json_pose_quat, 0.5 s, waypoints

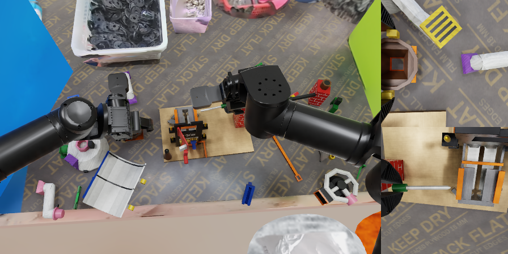R 572 -113 120, 28 4 -96, 94 21 28, 12. L 518 183 47, 26 3 -97, 13 -99 0, 89. Camera 146 3 873, 42 0 -91, 0 -100 0
{"right": {"position": [0.572, -0.113, 0.120], "rotation": [0.097, 0.619, 0.773, 0.104], "gripper": 0.012}, "left": {"position": [0.518, 0.183, 0.047], "rotation": [0.009, -0.989, -0.065, -0.130], "gripper": 0.089}}

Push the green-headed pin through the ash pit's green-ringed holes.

{"right": {"position": [0.581, -0.111, 0.088], "rotation": [0.057, 0.646, 0.757, 0.082], "gripper": 0.000}, "left": {"rotation": [0.009, -0.989, -0.066, -0.130], "gripper": 0.048}}
